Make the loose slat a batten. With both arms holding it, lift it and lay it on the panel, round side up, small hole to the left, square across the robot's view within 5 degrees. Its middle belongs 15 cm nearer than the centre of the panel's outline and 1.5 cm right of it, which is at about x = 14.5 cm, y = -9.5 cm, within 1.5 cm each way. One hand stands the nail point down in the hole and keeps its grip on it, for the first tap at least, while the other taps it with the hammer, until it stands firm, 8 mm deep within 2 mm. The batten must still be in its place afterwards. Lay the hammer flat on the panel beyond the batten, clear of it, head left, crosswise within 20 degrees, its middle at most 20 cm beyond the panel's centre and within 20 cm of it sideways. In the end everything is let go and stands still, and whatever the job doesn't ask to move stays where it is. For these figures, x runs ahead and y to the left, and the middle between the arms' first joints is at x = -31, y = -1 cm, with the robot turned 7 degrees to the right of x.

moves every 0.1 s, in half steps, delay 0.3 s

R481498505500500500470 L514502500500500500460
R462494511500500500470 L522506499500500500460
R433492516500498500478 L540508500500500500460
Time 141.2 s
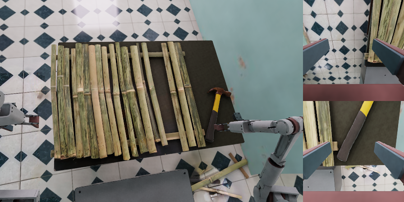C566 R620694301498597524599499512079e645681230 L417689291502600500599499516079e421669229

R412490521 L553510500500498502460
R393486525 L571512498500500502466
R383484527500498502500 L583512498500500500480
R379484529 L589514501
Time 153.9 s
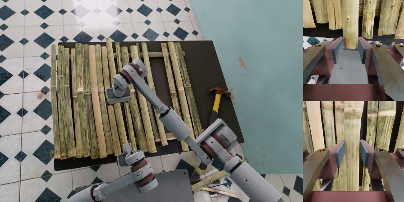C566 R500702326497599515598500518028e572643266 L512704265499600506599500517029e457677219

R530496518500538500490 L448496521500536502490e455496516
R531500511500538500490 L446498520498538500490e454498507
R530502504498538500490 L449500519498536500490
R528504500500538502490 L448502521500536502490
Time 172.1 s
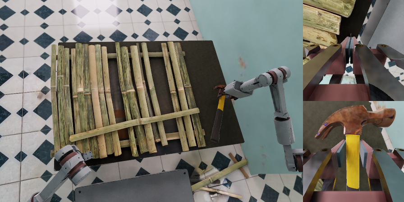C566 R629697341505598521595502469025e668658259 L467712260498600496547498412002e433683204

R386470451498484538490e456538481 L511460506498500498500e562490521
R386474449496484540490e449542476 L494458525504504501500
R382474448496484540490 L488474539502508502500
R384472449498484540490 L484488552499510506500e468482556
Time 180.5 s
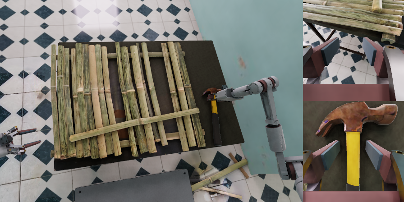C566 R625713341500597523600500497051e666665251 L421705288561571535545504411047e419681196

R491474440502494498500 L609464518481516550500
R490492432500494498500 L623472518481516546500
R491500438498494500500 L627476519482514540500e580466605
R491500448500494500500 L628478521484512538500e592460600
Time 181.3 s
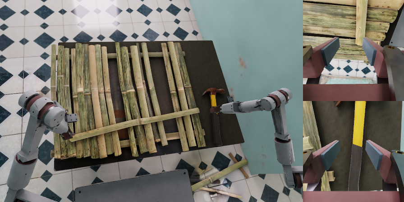C566 R621703321499597524600500504051e671666243 L464691294504600502527501404047e436669232

L624514520e545468535
L624512520e537462540
L608510522
L602510519
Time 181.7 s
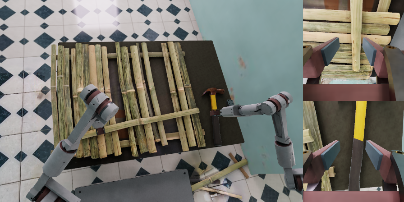C566 R621703319499597524600500504051e672667242 L492694299501600500527500404047e452664239

L579508512e524464532
L555504508e501466535
L521502507
L504500501
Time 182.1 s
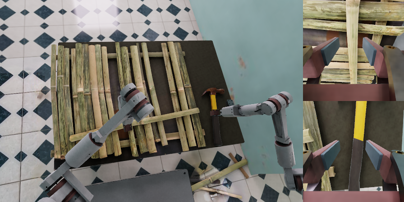C566 R621703319499597524600500504051e672667242 L514696302502600501526500403047e460658245

hold
hold
L502518500
L504536501501500496500
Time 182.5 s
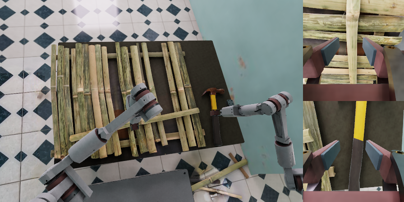C566 R621703319499597524600500504051e672667242 L516697304500600500526500403047e459655248

L502544498e470510498
L500546498e469506502
L496534499
L498522500
L498510500
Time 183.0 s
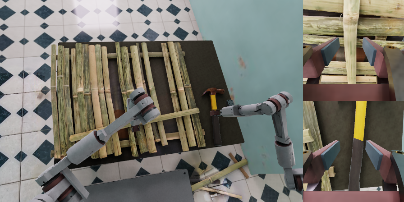C566 R621703319499597524600500504051e672667242 L517705303503600500525500403047e457656247

hold
hold
hold
hold
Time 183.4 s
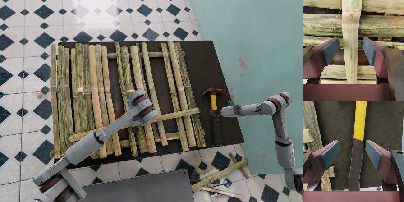C566 R621703319499597524600500504051e672667242 L517708304503600501526500403047e455657247

L500502500500500498460
L500502500500500498460
L500502500500500500465
L500500502500500500473
L500500500500500500473
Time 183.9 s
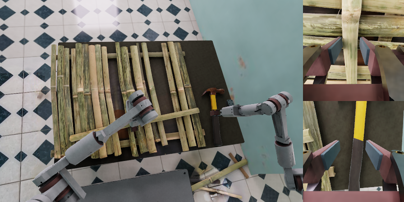C566 R621703319499597524600500504051e672667242 L517708303503600501526500403028e455657247

L500502500500500500473
L498490500
L496478499
L486460498
L477444495500500502490
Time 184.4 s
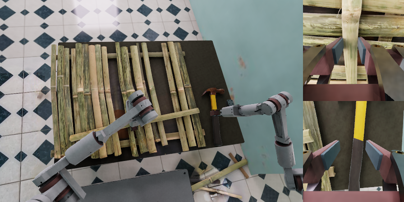C566 R621703319499597524600500504051e672667242 L517708303503600500526500403028e455657247

L442462481e450500507
L409482471500496500490e419520490
L394494466
L394502464500496500490
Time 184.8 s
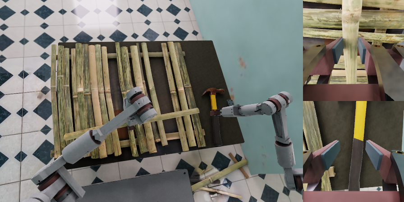C566 R621703319499597524600500504051e672667242 L510698301502600501525500403028e450657247

L394504462500494502490
L394502462
R484492498502494500500 L394502462500496500490
R464482497504490503500 L392502462
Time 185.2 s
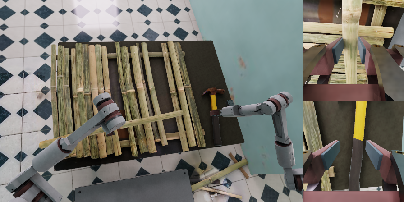C566 R621703319499597524600500504051e671667242 L487698293501600501529500404028e432662241

R438472493505484507500 L393502460500494500490
R419462490507478509500 L392502462500494502490
R401462488510472512500 L392504462500496502490
R387464485512468514500 L392502462500494500490
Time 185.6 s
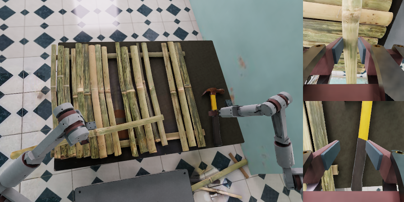C566 R614700318495596526599502510051e669667243 L464698285501600501532500405028e415666231

R380478478512464514500 L393502460
R378488476514462514500 L393502460500496502490
R381498472514462516500e463526478 L397502459502494500490e806602450
R381502470514460516500e464528472 L410504454505490497490e820566482
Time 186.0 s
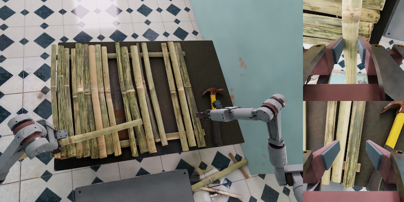C566 R590693314479593531593509535051e662670245 L441698277501600500534500406028e409670220

R379504468514460516500 L400514411489484492490e703526491
R379504468514460516500 L397518392481482491490e572506492
R381506468514460516500 L413508433491484493490
R381506470514460516500 L401502445496490497490
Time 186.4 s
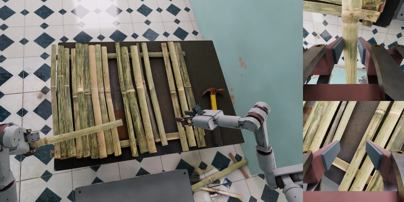C566 R563692309458585532576514563051e655674242 L418697269499600500535501406028e431679213

R381506468512460516500 L399502445498490500490
R381504468512460516500e452514497 L401500445500488500490
R381504470514460516500e446512498 L401500445504488503490
R379504470514460516500 L401502445505488505490
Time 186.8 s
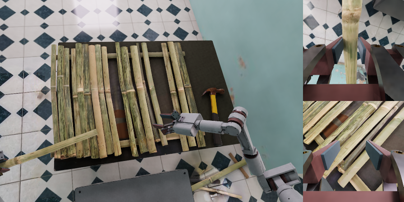C566 R537693302439575524551514585051e648677241 L397699255503600496544495411028e431680209

R381508468512464514500 L401502443503488505490
R381510470510468514500 L401500443503488505490
R381516470508474511500 L409518446502490502490
R383520473507480509500 L416534451500492502490
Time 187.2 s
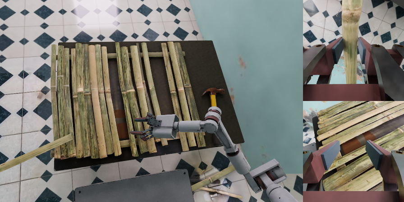C566 R511694296425565511521508597051e636679242 L376699244501600499552498414028e420680201

R381524470505482507500 L454548469498494502490e504506474
R381528472503486505500 L490558488e527512482
R393524474503488505500e412494493 L504546501
R405520474501490504500e421492490 L503530496
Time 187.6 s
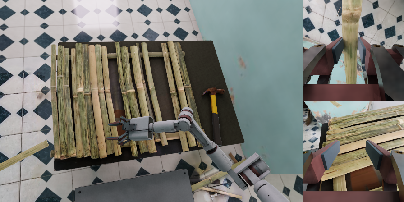C566 R485699290419559501504503600051e621678244 L359705234498600499557501418028e414680194

R428514481502494502500 L500514498
R449510487502494502500
R475504492
R494502497 Le507500509
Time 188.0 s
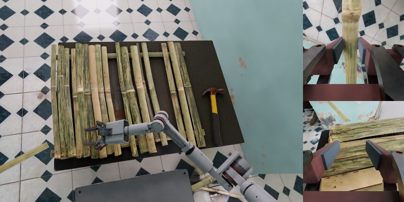C566 R465703285418557496496501600051e606676244 L359713234499600499557500418028e417681191

Le506500511
hold
hold
hold
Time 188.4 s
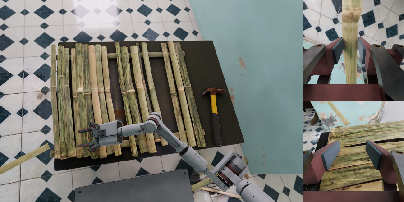C566 R462705285418556495495501600051e602676244 L360713234499600499556500417028e417682192

L503504508504502501490
L506510517506504503490
L512510518504504503490
L514508518504504503490
L515504518
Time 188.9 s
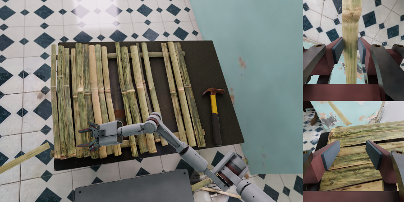C566 R462705285418556495495501600051e602676244 L360714236498600502556502417028e419682192

L518502515500502500490e523502520
L518502517e523500524
L519500519500502500490
L511500510
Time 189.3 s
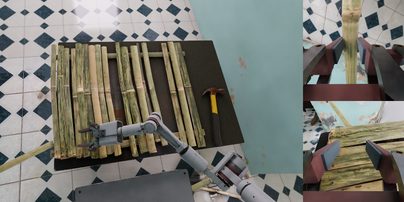C566 R462705285418556495495501600051e602676244 L363715239497600503553504416028e422682193

hold
hold
hold
R510492503497508495500 L509500505
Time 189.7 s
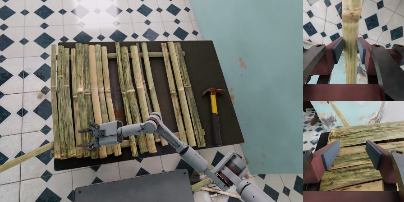C566 R462705285418556495495501600051e603676244 L366715242497600503552504415028e425683195

R519484509495516491500 L520502513
R532474515492526489500 L526502518
R544468519486534484500 L528502516
R549468525485540482500 L528500516
R552472530485546480500 L528500516e532500519
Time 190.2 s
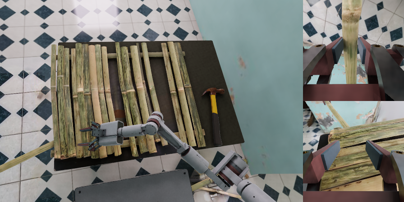C566 R466701286421561503508506600051e603676244 L369715244497600503553504415028e428683196

R550480532485546478500 L528500516e536500519
R546488533483546477500e466480523 L530500518
R543494537483546477500e463474531 L528500518
R545500539483546477500 L526500516
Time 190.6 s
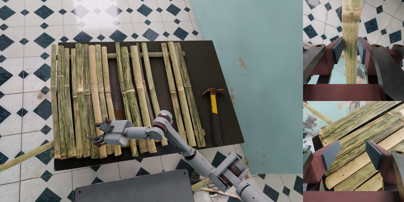C566 R478697292437575519543514589051e599674244 L375716247497600503553504415028e433683198

R541502534483546477500 L520500513
R541500536483546477500 L515500508
R541500536483546479500e461454545 L508500503e519498511
R543502537483548479500e466448552 Le517498511
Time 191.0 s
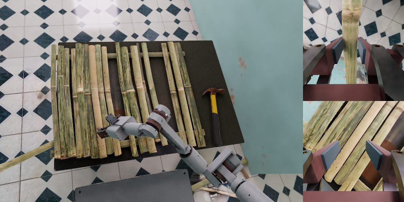C566 R489698301461588527575513565051e591669249 L380716250497600503553504415028e437683200

R541502536485542478500
R534500529486536482500
R525498522490528486500
R516498516491518491500e488468529
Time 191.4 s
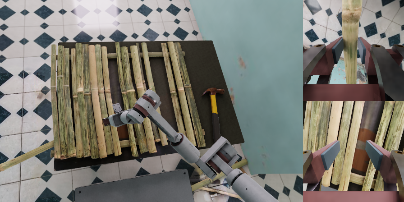C566 R499699309486596524594505533051e582660256 L381715251497600503553504415028e439682202

R507498507497508495500e499482520
R503498505
hold
hold
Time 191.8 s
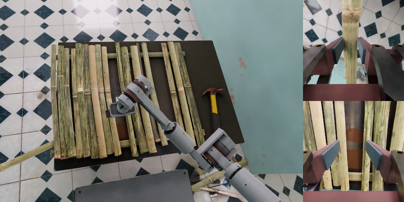C566 R503698312497598519598500518051e578653261 L381715251497600503552504415028e439682202

hold
L504500503
L507502505
L511502508
L513502508
L517502511
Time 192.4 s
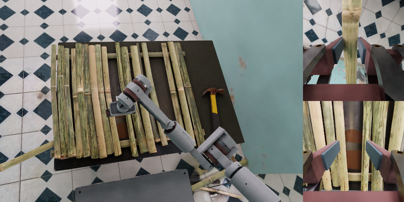C566 R503698312497598520598500518051e578653261 L382715251497600503553504415028e440682202

L521500511
L522500513
L522500513
L522500513
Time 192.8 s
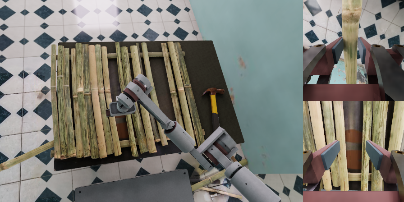C566 R503698312497598520598500518051e578653261 L385716253497600503553504415028e442682203

L522500513
L522500513
L524500514
L525500512500502502490e505502491
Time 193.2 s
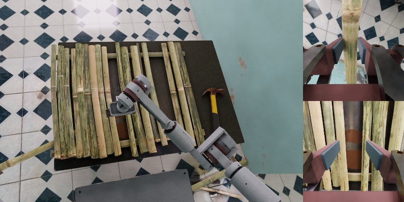C566 R503698312497598520598500518051e578653261 L390716256497600503553504415028e445682204

L522500513e499504490
L521500511
L521500511
L522500513
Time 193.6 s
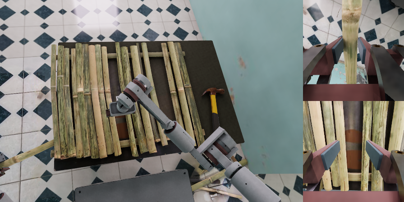C566 R503698312497598520598500518051e578653261 L395716260497600503552505415028e448682204

L522500513
L522500513e493504491
L523500511e488506488
L521500511
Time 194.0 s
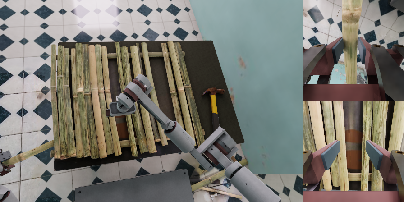C566 R503698312497598520598500518051e578653261 L399715262496600503552504415028e449682204

L522500513
L522500513
L523500511e491504493
L523500511e485504492
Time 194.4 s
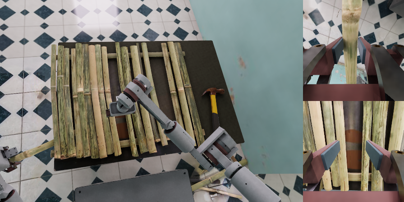C566 R503698312497598520598500518051e578653261 L404715265496600503552505415028e449682203

L519502511
L520500513
L520500513
L522500513e488502496
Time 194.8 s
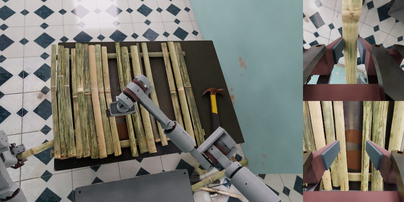C566 R503698312497598520598500518051e578653261 L409715268496600503552505415028e449682203

L523500511e483504493
L518500513
L521500511
L520500513
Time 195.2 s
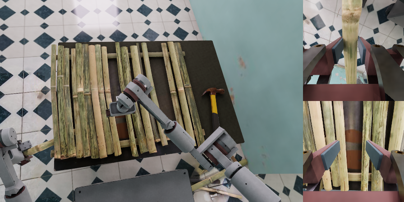C566 R503698312497598520598500518051e578653261 L414715271497600503552505415028e450682203

L524500514e486502500
L523500511e480504497
L519500511
L520500513
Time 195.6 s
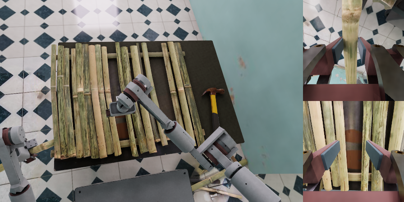C566 R503698312497598520598500518051e578653261 L419715274497600503553505415028e450682204

L522500513
L523500511e484502502
L523500511e478502501
L513500510
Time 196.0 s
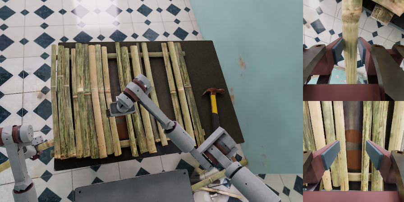C566 R503698312497598520598500518051e578653261 L423716275496600503552504415028e448682204

L509500507
L506500503
Le490502499
Le488502498
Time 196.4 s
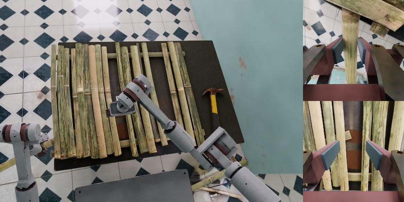C566 R503698312497598520598500518051e578653261 L426716278496600503552504415028e447682205

hold
hold
hold
L500498500500498498490
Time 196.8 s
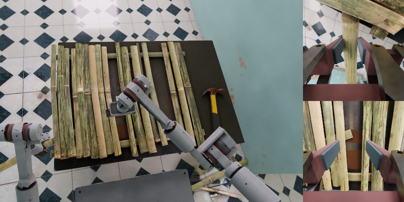C566 R503698312497598520598500518051e578653261 L427715278496600503552504415028e446682205

L500498500503498496490
L500500500502496498490
L500500500500492500490
L500500500500490498490e484502498
L500500500500490498490e480502497
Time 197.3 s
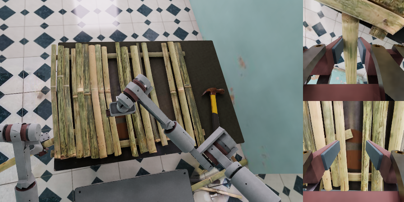C566 R503698312497598520598500518051e578653261 L427715278497600504553505415028e446682205

L498500500500494500490
L502498500500496500490
hold
hold
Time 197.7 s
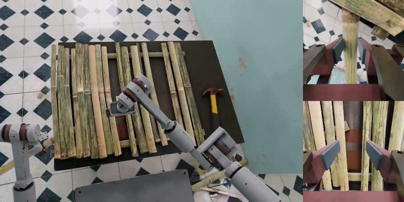C566 R503698312497598520598500518051e578653261 L426715278497600503559504419028e444683205

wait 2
L500500500503500496490
L500500500505500495490
L483500489
L469500477
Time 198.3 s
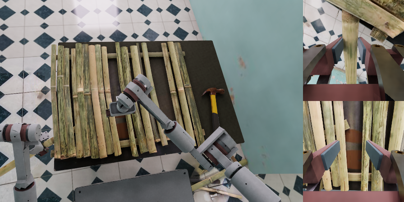C566 R503698312497598520598500518051e578653261 L427715278497600504559504420028e444683204

L460500472e463506478
L454500469e459506476
L450500466
L454502467
